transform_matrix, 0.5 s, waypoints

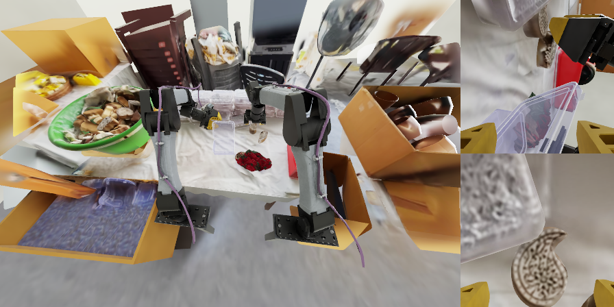R 504 -41 66, 38 2 -93, 4 -100 0, 62. L 448 154 108, 6 -90 -42, 2 -42 91, 48. Camera -77 4 569, 57 11 -81, 12 -99 -5
right matrix: 0.925 0.039 0.377 0.504 0.035 -0.999 0.016 -0.041 0.377 -0.002 -0.926 0.066; gripper: 0.062
left matrix: 0.998 0.021 0.059 0.448 0.062 -0.424 -0.903 0.154 0.006 0.905 -0.425 0.108; gripper: 0.048

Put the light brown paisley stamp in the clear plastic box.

right matrix: 0.930 0.050 0.363 0.506 0.046 -0.999 0.019 -0.042 0.364 -0.001 -0.931 0.035; gripper: 0.063
left matrix: 0.998 0.023 0.058 0.448 0.063 -0.423 -0.904 0.154 0.004 0.906 -0.423 0.108
